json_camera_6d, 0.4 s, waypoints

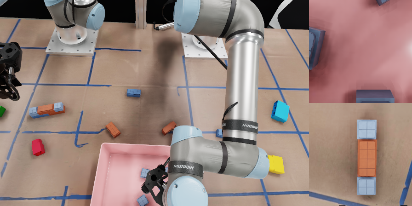R -478 -42 605, -6 49 87, 26 85 -46, 50. L 48 337 609, -5 49 87, 65 -64 40, 50. Camera 714, 6 -49 -87
{"right": {"position": [-0.478, -0.042, 0.605], "rotation": [0.964, -0.196, 0.181, 0.259, 0.849, -0.461], "gripper": 0.050}, "left": {"position": [0.048, 0.337, 0.609], "rotation": [-0.756, -0.589, 0.286, 0.653, -0.641, 0.404], "gripper": 0.050}}

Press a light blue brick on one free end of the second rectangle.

{"right": {"position": [-0.478, -0.042, 0.605], "rotation": [0.964, -0.194, 0.180, 0.257, 0.849, -0.462], "gripper": 0.050}, "left": {"position": [0.048, 0.337, 0.609], "rotation": [-0.756, -0.589, 0.286, 0.653, -0.641, 0.404], "gripper": 0.009}}
